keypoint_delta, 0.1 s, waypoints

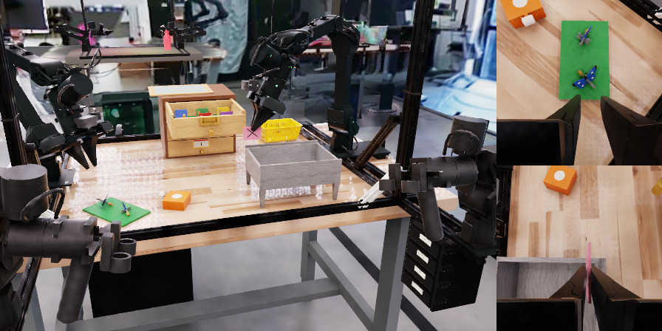R 17 327 1147, -43 88 -19, -24 9 97, 2. L -397 390 1028, 38 89 -26, -55 0 -83, 18. Camera 503, 0 36 93, 100 0 0

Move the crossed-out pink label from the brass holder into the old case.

R543522472499500505501499497 L499501499504499505499498497
